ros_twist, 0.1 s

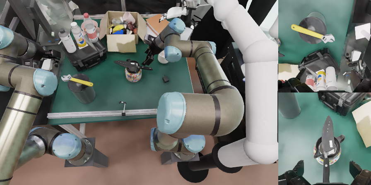R 494 -97 239, 12 47 -88, 97 -25 0, 88. L 371 368 421, 46 0 -89, 0 100 0, 88. Camera -159 -33 1054, 46 -2 -89, -5 -100 0

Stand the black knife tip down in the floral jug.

right_twist: {linear: {x: 0.003, y: 0.006, z: -0.071}, angular: {x: 0.00, y: 0.00, z: 0.00}}
right_gripper: {position: 0.051}
left_twist: {linear: {x: 0.000, y: 0.000, z: 0.000}, angular: {x: 0.00, y: 0.00, z: 0.00}}
left_gripper: {position: 0.088}
